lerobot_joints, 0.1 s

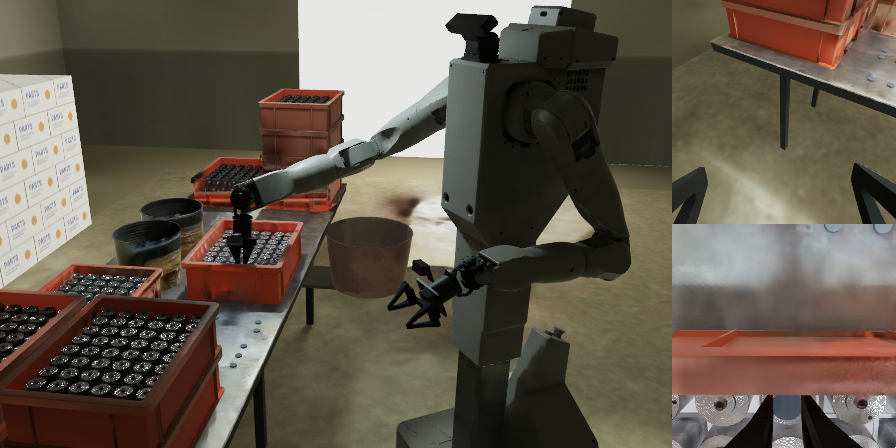R joints -39 -44 44 66 8 -35 67, 675 -360 111, 13 23 -96, 87 -49 0, 17. L joints -32 4 3 -126 5 27 0, 440 248 191, 93 1 -38, 1 -100 0, 89. Torso joints -181. Base. Camera 1103 1449 919, -36 -87 -34, -92 38 0
{"right_j1.pos": -38.6, "right_j2.pos": -43.8, "right_j3.pos": 44.0, "right_j4.pos": 66.2, "right_j5.pos": 7.7, "right_j6.pos": -34.5, "right_j7.pos": 66.8, "right_grip.pos": 19, "left_j1.pos": -31.6, "left_j2.pos": 3.5, "left_j3.pos": 2.9, "left_j4.pos": -126.2, "left_j5.pos": 4.7, "left_j6.pos": 26.7, "left_j7.pos": -0.3, "left_grip.pos": 99, "t1.pos": -181.3, "forward.pos": 0.0, "left.pos": 0.0, "turn_left.pos": 0.0}

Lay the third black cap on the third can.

{"right_j1.pos": -38.5, "right_j2.pos": -43.8, "right_j3.pos": 44.0, "right_j4.pos": 66.2, "right_j5.pos": 7.7, "right_j6.pos": -34.5, "right_j7.pos": 66.7, "right_grip.pos": 36, "left_j1.pos": -31.6, "left_j2.pos": 3.5, "left_j3.pos": 2.9, "left_j4.pos": -126.2, "left_j5.pos": 4.7, "left_j6.pos": 26.7, "left_j7.pos": -0.3, "left_grip.pos": 99, "t1.pos": -181.3, "forward.pos": 0.0, "left.pos": 0.0, "turn_left.pos": 0.0}
